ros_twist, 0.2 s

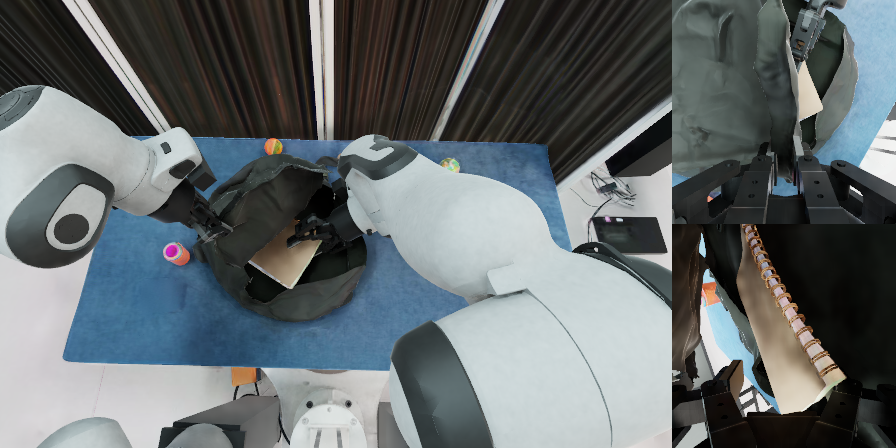R 436 74 79, -29 77 -57, -6 -61 -79, 60. L 412 203 257, 1 -34 -94, -80 -57 20, 11. Camera 194 -4 848, 37 1 -93, 5 -100 1

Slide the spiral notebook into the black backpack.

right_twist: {linear: {x: -0.021, y: -0.013, z: -0.021}, angular: {x: -0.37, y: -0.08, z: 0.07}}
right_gripper: {position: 0.060}
left_twist: {linear: {x: 0.000, y: 0.000, z: 0.000}, angular: {x: 0.00, y: 0.00, z: 0.00}}
left_gripper: {position: 0.000}
